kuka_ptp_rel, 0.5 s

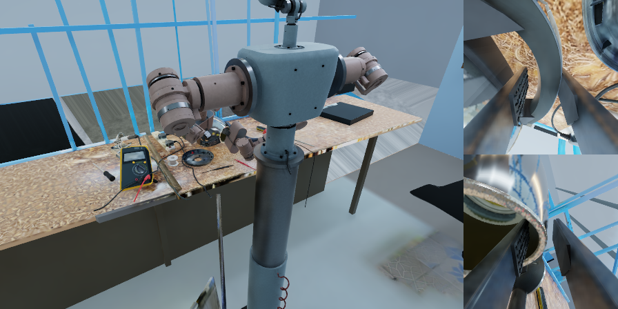R joints -58 109 5 -38 -65 81 48, 584 -101 119, 98 -16 7, -12 -36 92, 25. L joints -132 -110 151 -49 -10 70 98, 613 49 51, 41 -9 -91, -30 92 -23, 30. Camera -668 584 742, 75 -43 -49, -50 -87 0

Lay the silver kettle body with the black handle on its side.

R: PTP_REL {A1 -1.49, A2 -2.72, A3 -1.37, A4 -6.66, A5 0.33, A6 2.93, A7 -2.80}
R: GRIP(53.6)
L: PTP_REL {A1 0.25, A2 0.93, A3 0.40, A4 -5.95, A5 0.20, A6 5.01, A7 -1.42}
L: GRIP(29.7)
